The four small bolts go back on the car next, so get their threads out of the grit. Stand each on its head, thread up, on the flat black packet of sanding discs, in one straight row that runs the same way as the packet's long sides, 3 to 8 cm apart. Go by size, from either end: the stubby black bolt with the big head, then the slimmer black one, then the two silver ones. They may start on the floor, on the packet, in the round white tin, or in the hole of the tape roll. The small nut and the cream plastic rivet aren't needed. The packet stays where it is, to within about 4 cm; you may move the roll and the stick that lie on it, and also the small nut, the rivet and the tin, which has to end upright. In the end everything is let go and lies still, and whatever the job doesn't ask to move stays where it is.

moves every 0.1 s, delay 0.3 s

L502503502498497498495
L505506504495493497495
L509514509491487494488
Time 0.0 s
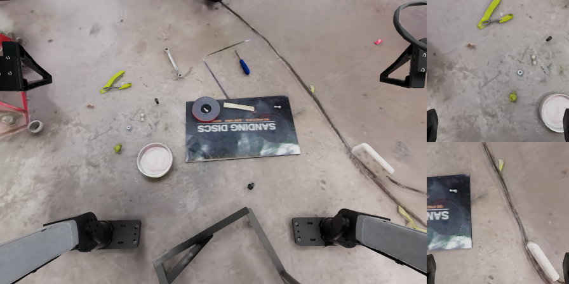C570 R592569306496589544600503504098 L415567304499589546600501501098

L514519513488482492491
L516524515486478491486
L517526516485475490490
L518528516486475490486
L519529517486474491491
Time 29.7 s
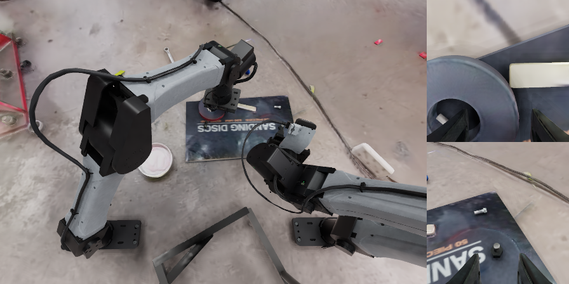C570 R555623303528538588595500469030 L509638332504599517597501476049

L500500499500500500473
L500500500500500500485
L500500500500500500493
L500499500500500500493
L500499500500500500493
hold
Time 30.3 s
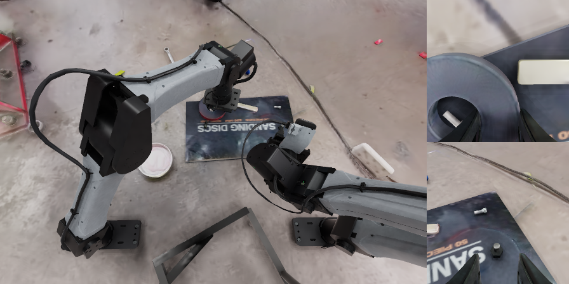C570 R555623303528538588595500469030 L509638332503599517597501476031

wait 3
R500499502497497498500 L500495500500500500504
R500499503494494496500 L500491500
R500499506488490493500 L501483500
R499502507483486490500 L502475502
R499505508479484488500 L503470502
R498508507477481486500 L502469501
R497510507476480485500 L496474487
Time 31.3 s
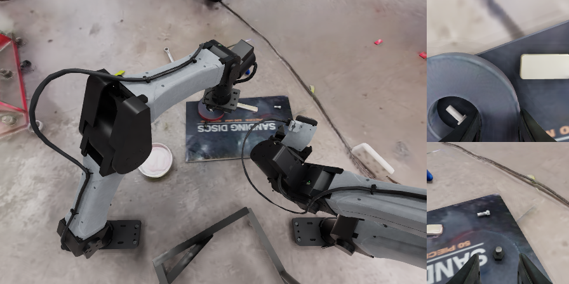C570 R555621304525540588596497474030 L508636331502599515597501476031

R497511506475479485500 L492478474
R496511505477480486500 L488482462
R497511504479481488500 L491475460503500497500
R497512502481483489500 L499471462506500494500
R498512503481484490500 L501476465507499493500
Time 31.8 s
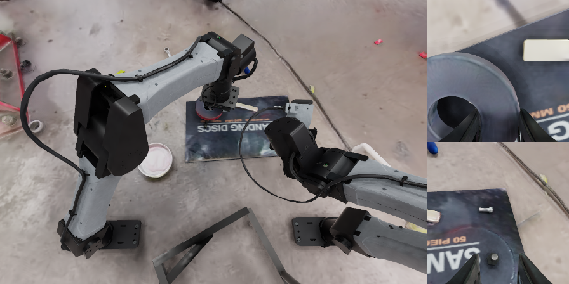C570 R556619309518556581598480492030 L505633327499599512597504476031

R497512504481484490500 L499483465507498493500
R498512504481485490500 L497489466506498494500
R498513503481485491500 L497494466506498494500
R499513502481485491500 L499496468506498494500
R499513502481485491500 L500498469506497494500
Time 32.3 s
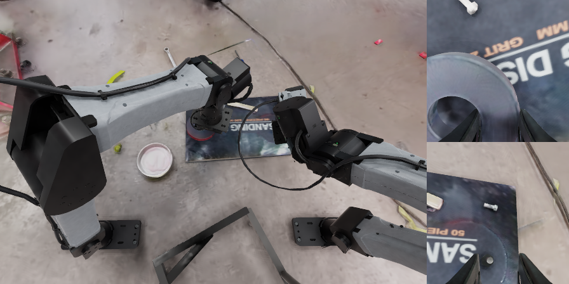C570 R556619312513568573594469512030 L500631308498599511596505474031

R499513503480484490500 L504502482506497493500
R499513505478482489500 L508505494506497493500
R500514506476481489500 L510506504506497493500
R501514505475481488500 L510506506506498494500
R501516503475480488496 L509503505505498495500
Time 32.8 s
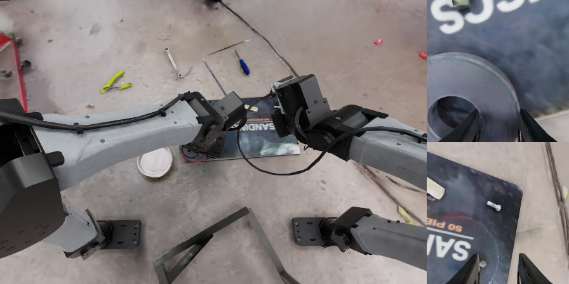C570 R556619316512578562587462531030 L496636294498599511596505474031

R501517501474480488500 L509503506504499495500
R503517501473480488500 L509503506503499495500
R503517501473481488500 L509503505503499495500
R504517499473481488500 L510503505503499495500
R504518497473481489500 L510503505503499495500
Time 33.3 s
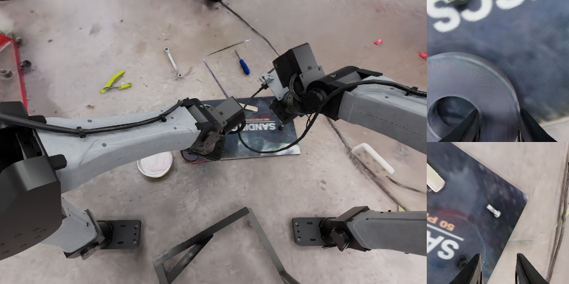C570 R556619323515588546573459555027 L496638293499599513597505475031

R505518495472481489500 L510502505503499495500
R506518495472482488500 L510502505503499495500
R507518495472482488500 L510503505503499495500
R507519493471482488500 L509503505503499495500
R509519492471483487500 L509503505503499495500
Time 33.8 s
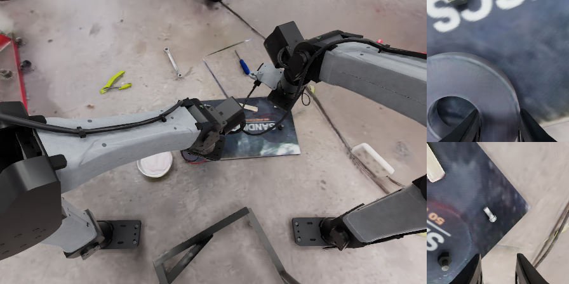C570 R556620329521594528554465577027 L496638293499599513597505475031

R511519491471483487500 L509503505503499495500
R512519490471483486500 L510502505503499495500
R513518489471483486500 L510502505503499495500
R512518487474487488500 L510503505503499495500
R512519485478490491500 L510502505503499495500
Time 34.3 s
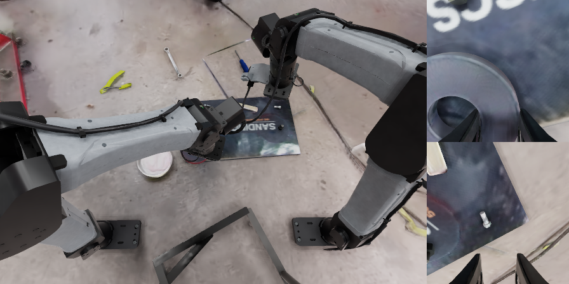C570 R555623334529595514535476591027 L496638293499599513597505475031

R511518484481493493500 L510502505503499495500
R510518486483494494500 L509502505503499495500
R508518489485495495500 L509502505503499495500
R508519489485496495500 L509502505503499495500
R508516488487497496500 L510502505503499495500
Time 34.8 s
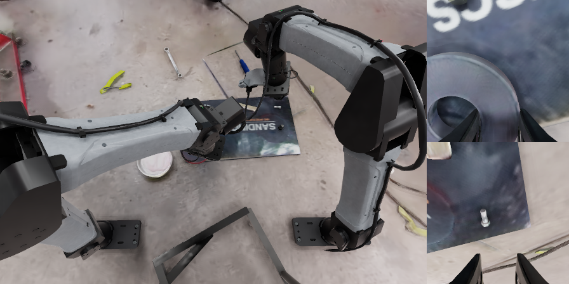C570 R556626335540592501518491598027 L496638293499599513597505475031

R508514487488498497500 L510502505503499495500
R508511486489499498500 L510502505503499495500
R507511486489499498500 L510502505503499495500
R507511486489499498500 L510502505503499495500
R506511486490500498500 L509502505503499495500
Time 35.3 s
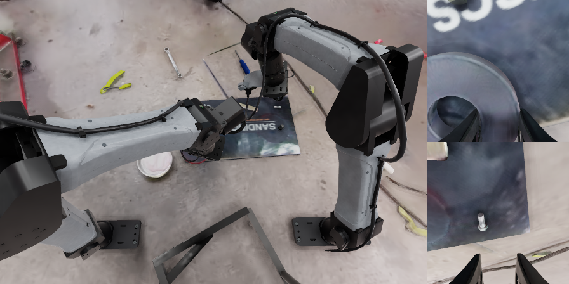C570 R557628336543590499514494599027 L496638293499599513597505475031

R505510488491500499500 L509502505503499495500
R504508492493500500500 L510502505503499495500
R502504495496501501500 L510502505503499495500
R500502497 L510502505503499495500
L509502505503499495500
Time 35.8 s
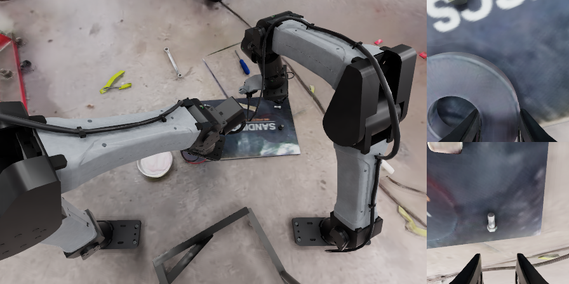C570 R558630334545589495513500599027 L496638293499599513597505475031

L510502505503499495500
L509502505503499495500
L510502505503499495500
L509502505503499495500
L506501503503499495520
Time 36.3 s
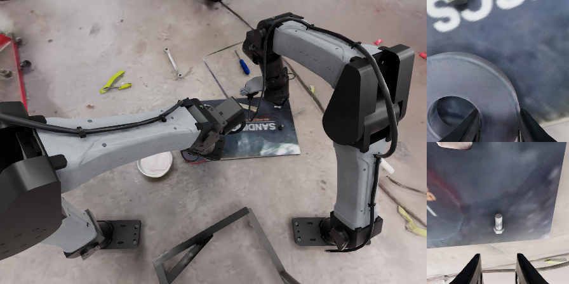C570 R558631333544589491513504599027 L496638293499599513597505475031

L502500501503499495520
R500506501 L502491501503499496513
R500513501 L503479501503499496500
R500517501 L505468502503500496500
R500519500 L506461503503499496500
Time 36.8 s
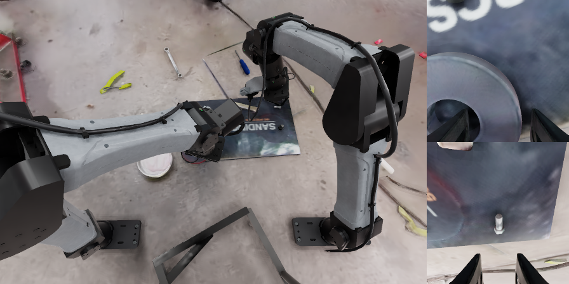C570 R558631333544589491513504599027 L496639293499599514597504475049

R500517501 L506458503503499495500
R500513502 L504465502503499496500
R500512502 L501470500502499497500
R500511501 L501474499502500497500
R500512500 L503474500502499497500
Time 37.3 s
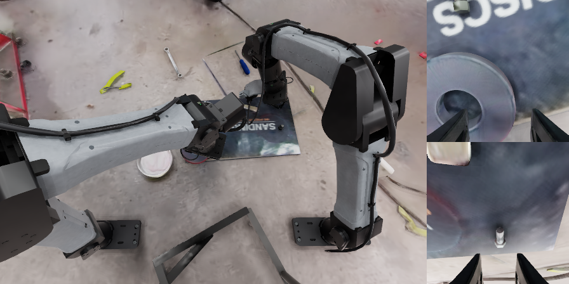C570 R558635332544589491513504599027 L497633294501599515597503475049

R501512499 L504473501502500496500
R501511499 L504472502503500496500
R501511499 L504473502503499496500
R500510500 L503474500503500496500
R500509500 L504477501503500496500
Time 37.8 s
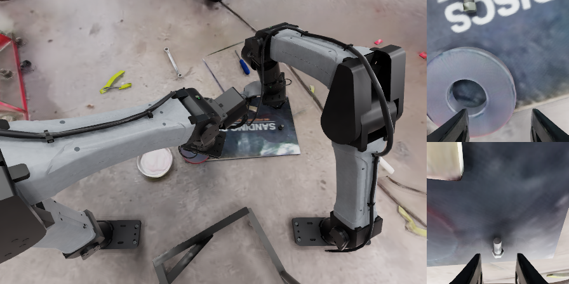C570 R558637333544589491513503599027 L496629294500599514597504475049

R501508499 L503480501503499496500
R501507499 L504481502503499496500
R501506499 L504482502503499496500
R500504500 L505482502503499496500
R500503500 L505482502503499495500
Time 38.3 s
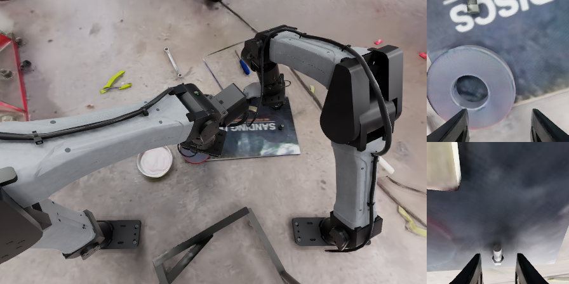C570 R558638333544589491513503599027 L496627294500599514597504475049

R500502500 L504484502503499496500
L502489502502499497500
L501496500
hold
L500503499
